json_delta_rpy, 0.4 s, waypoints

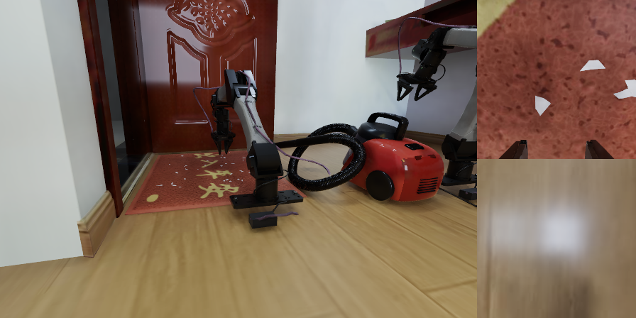R 271 -390 319, 47 1 -89, 2 -100 0, 90. L 479 393 79, 7 1 -100, 14 -99 0, 26. Camera -569 560 306, 95 -22 -24, -23 -97 0

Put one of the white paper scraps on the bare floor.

{"left": {"position": {"x": 2.5, "y": 8.0, "z": -27.7}, "rotation": {"roll": -0.3, "pitch": 1.6, "yaw": 1.0}}}
